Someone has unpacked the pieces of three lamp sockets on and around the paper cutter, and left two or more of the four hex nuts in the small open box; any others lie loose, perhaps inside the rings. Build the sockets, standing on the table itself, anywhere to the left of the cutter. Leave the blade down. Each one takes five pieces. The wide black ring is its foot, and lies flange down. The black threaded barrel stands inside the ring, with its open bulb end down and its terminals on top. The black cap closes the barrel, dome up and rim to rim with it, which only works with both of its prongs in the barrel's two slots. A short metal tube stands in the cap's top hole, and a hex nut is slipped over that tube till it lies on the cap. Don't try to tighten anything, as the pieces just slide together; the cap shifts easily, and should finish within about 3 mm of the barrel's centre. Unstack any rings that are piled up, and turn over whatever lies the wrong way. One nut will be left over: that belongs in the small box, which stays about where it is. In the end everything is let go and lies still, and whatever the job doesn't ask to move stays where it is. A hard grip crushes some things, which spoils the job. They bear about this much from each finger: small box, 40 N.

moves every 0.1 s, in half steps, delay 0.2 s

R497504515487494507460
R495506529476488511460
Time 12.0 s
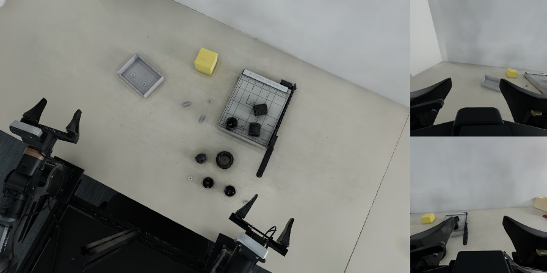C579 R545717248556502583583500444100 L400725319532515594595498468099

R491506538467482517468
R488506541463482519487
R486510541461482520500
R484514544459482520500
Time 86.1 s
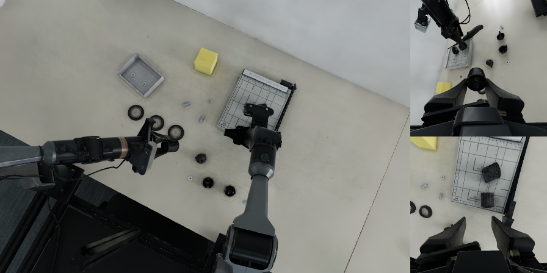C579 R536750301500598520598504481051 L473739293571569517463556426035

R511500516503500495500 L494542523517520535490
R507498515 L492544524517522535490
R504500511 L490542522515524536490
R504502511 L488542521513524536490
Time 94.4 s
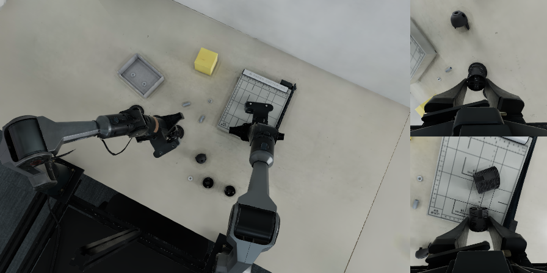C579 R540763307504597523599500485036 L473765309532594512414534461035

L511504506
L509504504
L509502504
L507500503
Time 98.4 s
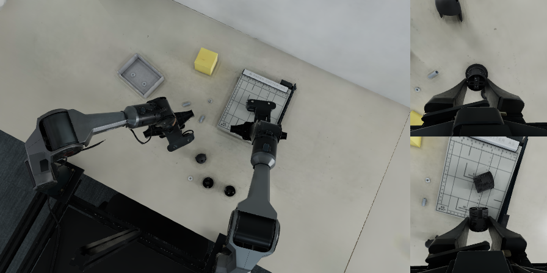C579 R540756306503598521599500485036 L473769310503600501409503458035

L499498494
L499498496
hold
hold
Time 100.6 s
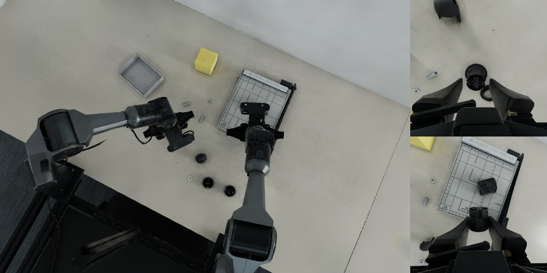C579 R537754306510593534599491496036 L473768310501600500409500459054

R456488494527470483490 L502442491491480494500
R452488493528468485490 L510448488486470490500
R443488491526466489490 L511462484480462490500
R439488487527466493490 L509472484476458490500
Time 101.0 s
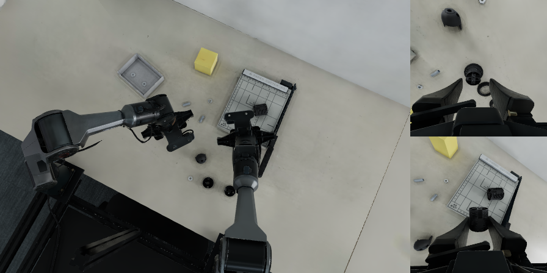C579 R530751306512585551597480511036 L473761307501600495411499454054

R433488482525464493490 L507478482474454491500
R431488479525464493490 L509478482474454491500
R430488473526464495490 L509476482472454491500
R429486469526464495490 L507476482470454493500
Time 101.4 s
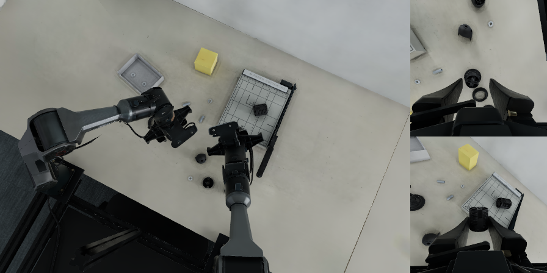C579 R520749304504576565593473525036 L475758304508598483424495435054

R430486465526462495490 L507476482468454494500
R432484462526464497490 L509476482471456495500
R431484456526464499490 L511474484471456495500
R431486450526464499490 L513470485469456496500
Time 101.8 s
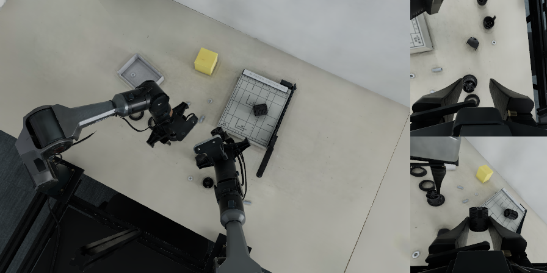C579 R509745298492565576585465539036 L477755301517594471442486420054

R452492464518476499490 L514468487469456496500
R474498481508486498490 L514466489469458496500
R490502492 L515464491467458496500
R497504494 L515462493467458496500
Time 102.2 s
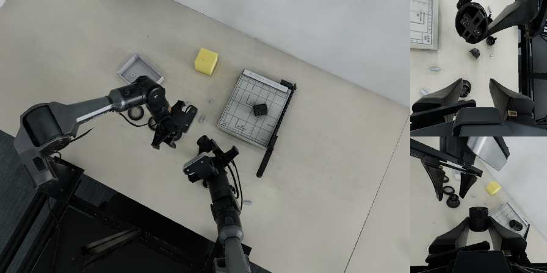C579 R501743293480556581578459547036 L480751299527588461460473412054

R497506496 L518460497466460494500
R497506496 L518458499466460494500
R499506496 L518456501464460495500
R499506496 L518454501465460497500
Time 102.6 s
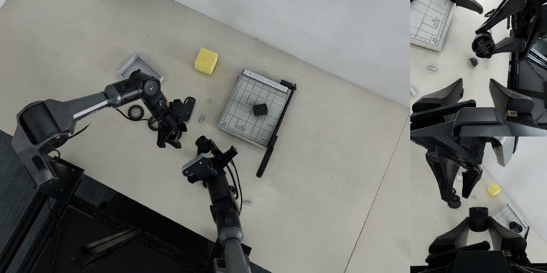C579 R501742293480556581578459547036 L484746298538580453479458412054

R500504498 L517452505464462495500
R500504498 L518450507464462495500
R500502500 L520454508464464495500
L522462506469468496500
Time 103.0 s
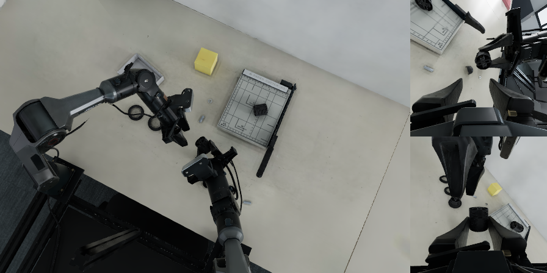C579 R500743292479556580578460548036 L487740299550570448496442418054

L515472505477478496500
L512486498485486499500
L509496496492490500500
L511504494494492499500
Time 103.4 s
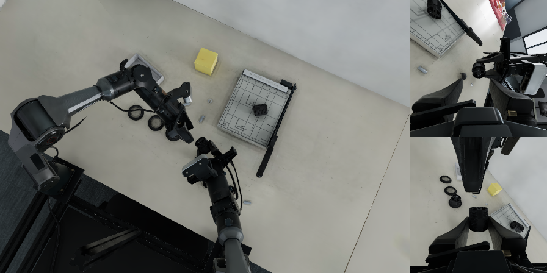C579 R500743292479556580578460548036 L491735299558562447505432427054

L511506494496492499500
L515508491496494499500
L515510491496496501500
L511510494
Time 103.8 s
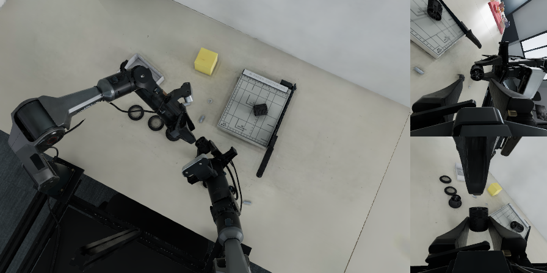C579 R500743292479556580578460548036 L492735298560560447506430429054

L506506499
L505502503
L505500503
L503500504
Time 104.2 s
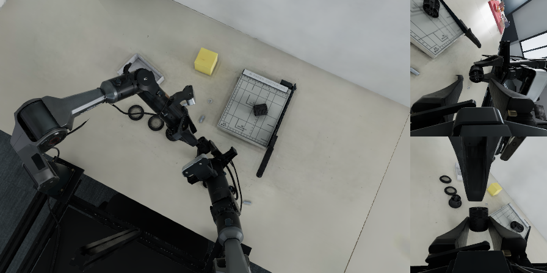C579 R500743292479556580578460548036 L493736297559560446507430429054

L503500504
L503500504
hold
hold
hold
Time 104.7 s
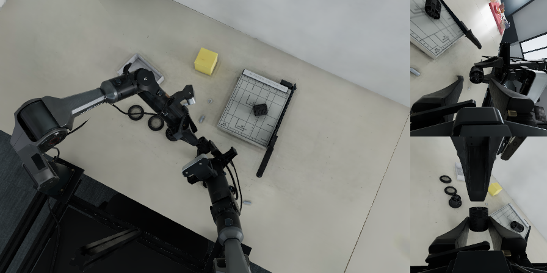C579 R500743292479556580578460548036 L494736297560560447508430429054

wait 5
L507504497500498498500
L513508493499498496500
L518512488
L517516484
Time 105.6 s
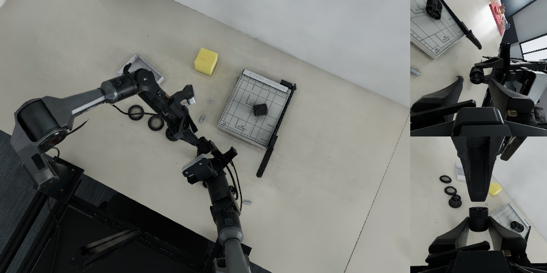C579 R500743292479556580578460548036 L494737297562559448508429430054

L514514487
L512512488
L512510490
L512510490
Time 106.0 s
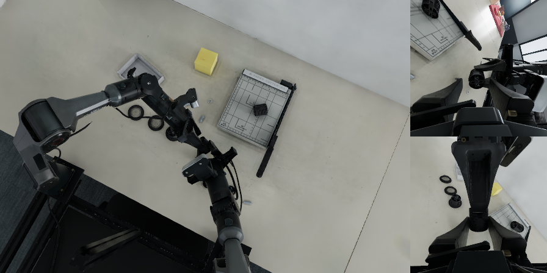C579 R500743292479556580578460548036 L497739295562558448508429430054

L511508492
L509506492500502498500
L506506491
L505504493
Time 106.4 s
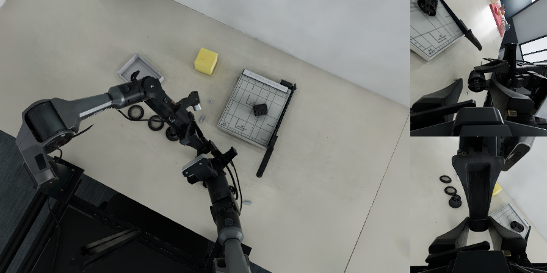C579 R500743292479556580578460548036 L498740294562558447508429431054

L503502495
L502502498502504500470
L500502498502504500470
L500500498502504500483
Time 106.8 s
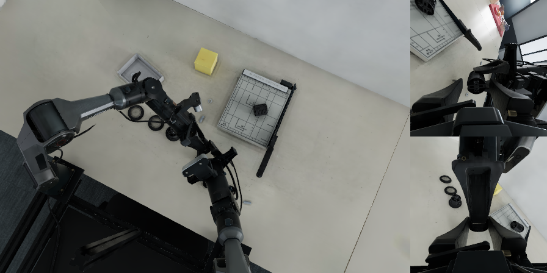C579 R500743292479556580578460548036 L499741293562558447508428431041

L500500498502504500489
L500500498502502500489
L500500498502502500489
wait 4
R498500500502500502516
R500500500500500502516
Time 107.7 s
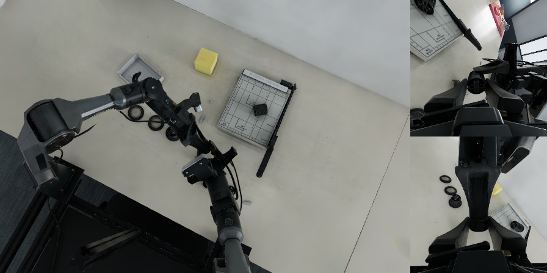C579 R501743292479556580578460548036 L499741293562558447508428431036

R500500500500500500511
hold
L501498504
L501498504
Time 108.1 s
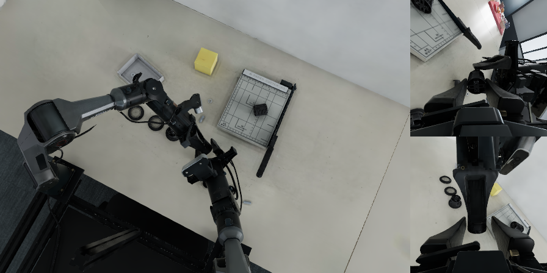C579 R500743293479556581578460548051 L499741292561559447506429430036

L501498504
R507500482494504503500 L486494511499498504490
R514498465487508507500 L468492516500498508490
R524488467487514509500 L453504529507494515490
R534480475491518506500 L440514540516490521490
R545480500491526506500 L432532538521486526490
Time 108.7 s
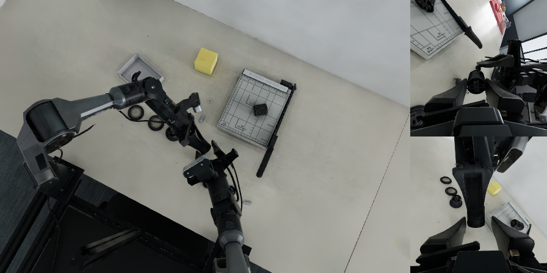C579 R502742290480558579581464547051 L496741295560561448510430429036

R555480520489536508500 L428546536526484532490
R541484521493528507500 L450534526521488523490
R543486531493530507500 L448532524522490520490
R548492540492534512500 L437534524527490521490
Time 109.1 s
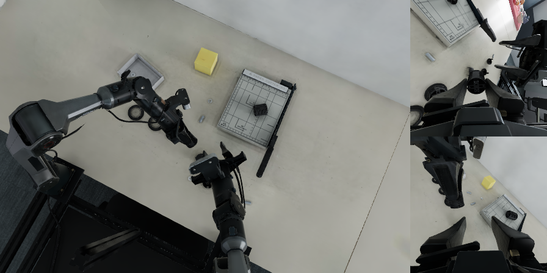C579 R508738291489560579588469536051 L485747299552575459524441423036

R543494534492530510500 L445528521522492518490
R545494534492532512500 L439528524526492519490
R550494535490536512500 L432530529528490519490
R543496531492532512500 L442524527525492515490
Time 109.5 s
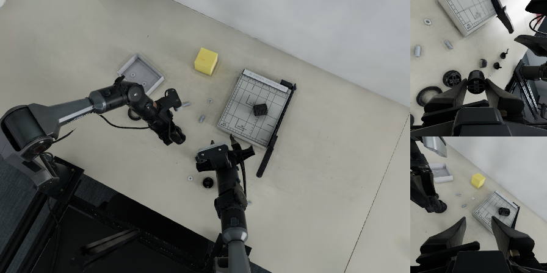C579 R514736297498562578594474523051 L476751302544584469532453418036

R546496530494534511500 L439522530529492515490
R551498533494536511500 L431520534534492516490
R544498526494530509500 L443516529529494513490
R548498525494532509500 L443512533532494510490
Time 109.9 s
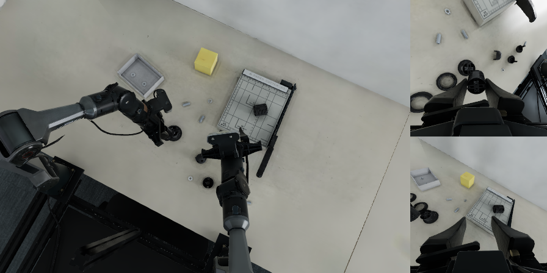C579 R521735303507565575598483505051 L465755306536592484539470413036

R552500525492538512500 L438510538538496509490
R558502528491544516500 L436510539542496508490
R560504525491546518500 L440508536542498504490
R557506522490544520500 L461516522533500502490
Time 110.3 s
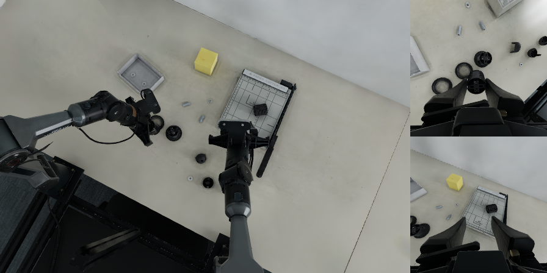C579 R528735309517568571599489487051 L455758311530595503542489410036

R552510518490546522500 L483522507524502497490
R548512515488544523500 L496516501514502497490
R545514514488544523500 L502504500507500497490
R543514512488544523500
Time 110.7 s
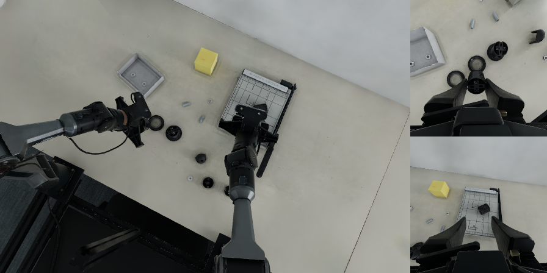C579 R536736314525574563593499464051 L449761313528595516542503409036

R541516511488544525500
R536518507488542525500
R534520506489542527500
R528522507489540527500
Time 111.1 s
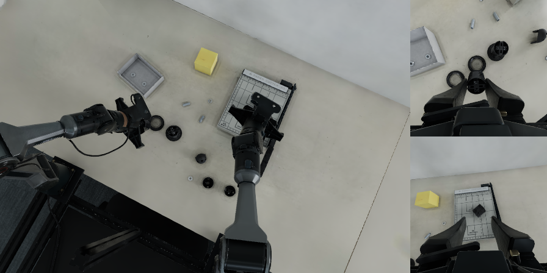C579 R543738317528580552582507444051 L450761313528595516542503409036

R525522505487540529500
R521524504487538529500
R519524502487538529500
R513524504487538529500
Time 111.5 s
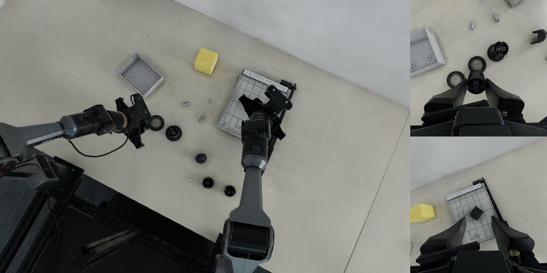C579 R547742319526587542567515427051 L450761314529594517542504409036

R511524504486538531500
R507522503486536533500
R504522501486534533500
R502516498490524522500
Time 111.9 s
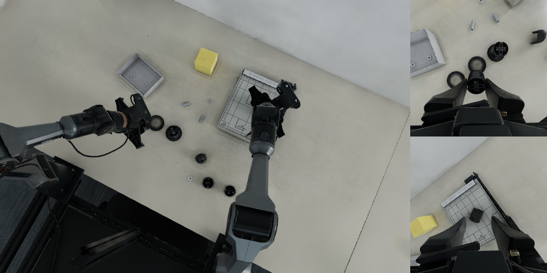C579 R549746322519593532547520414051 L450761314529594517542504409036

R500512498490522520500
R498512498490522522500
R498512500490522522500
R496512499488522525500
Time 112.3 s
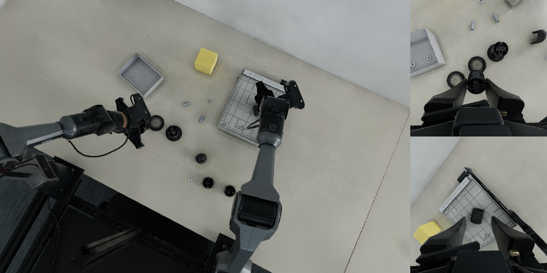C579 R549749323511596526533521408051 L450761314529594517542504409036

R494514499489522527500
R494512499488520525500
R495506495491512516500
R497502493494506509500
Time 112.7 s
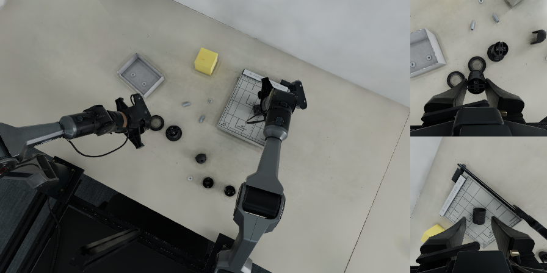C579 R549751324501598521519520404051 L450761314529594517542504409036

R496498491497502505500
R498498492
R498498492
R498498492
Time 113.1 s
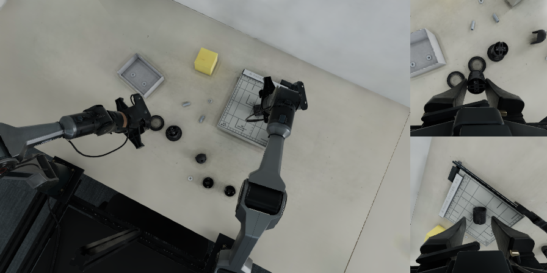C579 R549751325498598520516520403051 L450761314529594517542504409036

R498498492
R499498494
R499498496
hold
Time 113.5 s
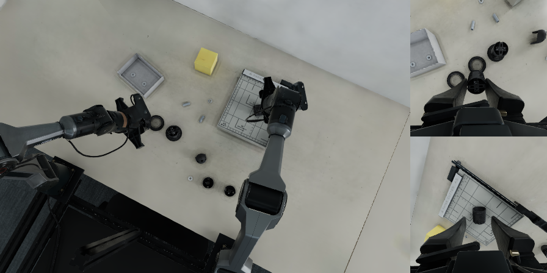C579 R549752324498598519516519403051 L450761314529594517542504409036

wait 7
L509500504502500498490
L518500511
L529502515503500495490
L538504517
L529504515
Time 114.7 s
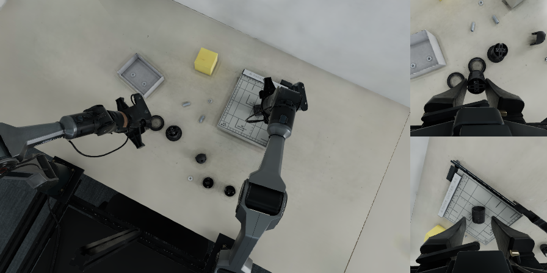C579 R549751324498598519516519403051 L451761314530594518542504409036

L527508513
L525512512
L520512510
L518512509
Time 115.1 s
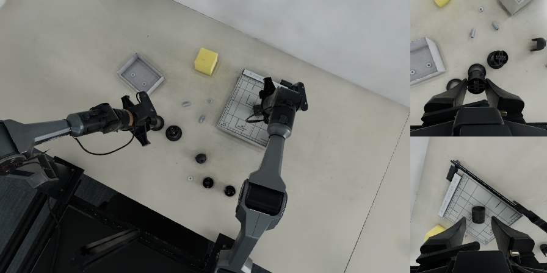C579 R549751324498598519516519403051 L455762316531593519542504409036

L516514509
L514512508
L511512506
L509512504
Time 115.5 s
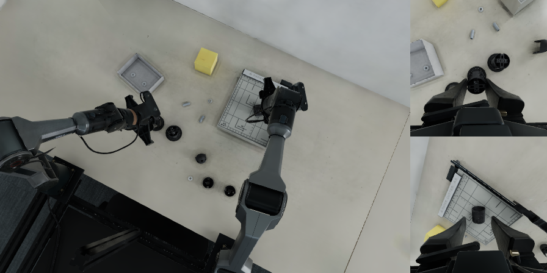C579 R549751324498598519516519403051 L457764317531593519542504409036

L507514505
L505514503
L502512502
L500512500
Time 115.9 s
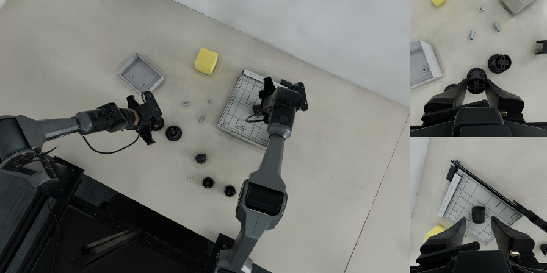C579 R549751324498598519516519403051 L458765317532593519542504409036

L498512498
L496510499
L498510498
L498510498
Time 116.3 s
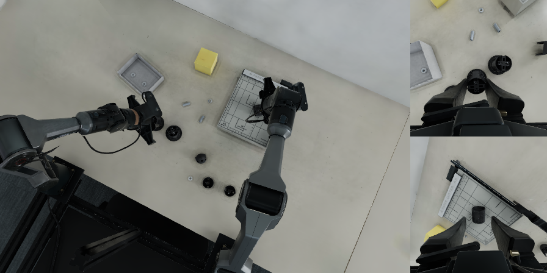C579 R549751324498598519516519403051 L458766317532593519542504409036

L498508500
L498506500
L498504500
hold
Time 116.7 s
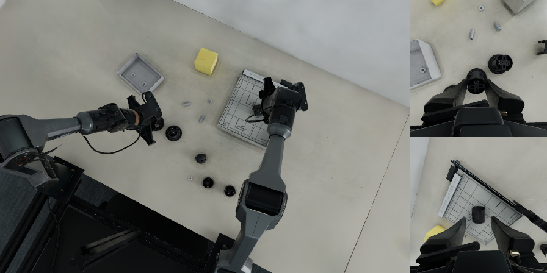C579 R549751324498598519516519403051 L458766317531593519542504409036

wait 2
R498510509 L498500500
R497520515504500499500 L498498498
R495534515 L493500497
R493546516 L493500495
R493550516 L493498495
R494548513 L493494497
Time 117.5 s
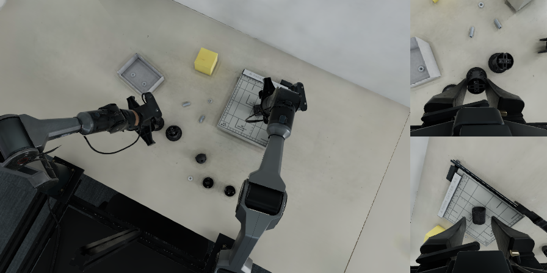C579 R548754324498598520516520403051 L457768317530594518542504409036

R497544515 L493494497500500500490
R497542515 L493494497498500502490
R496532513 L495494497
R496526509498498500500 L491498496495500507490
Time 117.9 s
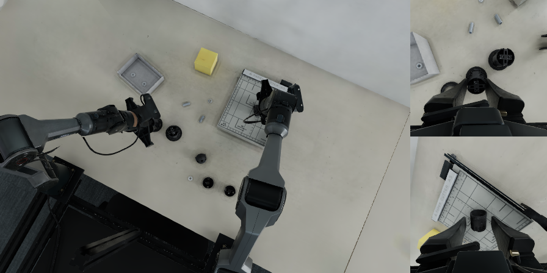C579 R548760325498598519516519403051 L456768316530594518542504409036

R495522505 L491498496492500512490
R497518505 L493498497491500516490
R497512507 L495500497489500518490
R497512507 L498502498489500518490
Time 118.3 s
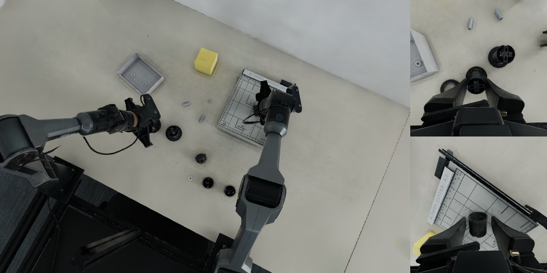C579 R548762325497598518516519403051 L454768315525596515541503409036

R497512507 L498502500488500521490
R497510507 L500502500488500521490
R497510507 L500500500488500521490
R497508507 L500500502490500520490
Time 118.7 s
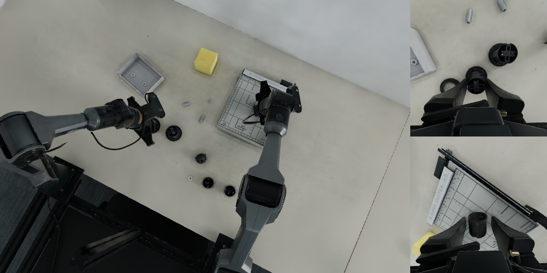C579 R548763325497598518516518403051 L455769315515599509541502409036

R497502507 L500500502490500520490
R499500506 L502500502491500516490
R501498504 L504500501490498514490
R500498502500500500472 L507498505496500509490
